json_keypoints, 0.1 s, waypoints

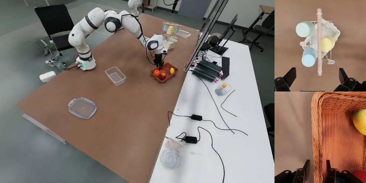R 694 -183 38, 30 -13 -94, 87 -37 33, 37. L 572 373 417, 0 0 -100, 12 -99 0, 88. Camera 852 -1168 868, -22 55 -81, 89 45 7
{"right": {"points": [657.0, -167.5, 151.8, 668.8, -172.2, 29.1, 718.3, -193.2, 47.9]}, "left": {"points": [572.5, 372.7, 536.6, 578.6, 319.7, 416.4, 565.6, 426.8, 416.9]}}

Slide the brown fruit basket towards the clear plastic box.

{"right": {"points": [656.2, -166.5, 151.3, 684.9, -178.4, 34.9, 702.6, -185.7, 41.8]}, "left": {"points": [572.5, 372.9, 536.6, 578.7, 319.4, 416.5, 565.6, 427.0, 416.8]}}
